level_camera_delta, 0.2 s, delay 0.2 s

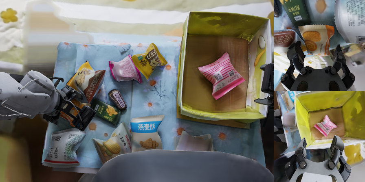R 337 867 157, -62 76 16, 25 0 97, 86. L -225 1019 113, 14 99 -2, -56 6 -82, 103. Camera 1054, 0 99 16, 100 0 0

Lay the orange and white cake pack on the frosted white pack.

R500500500 L501513500500500500499
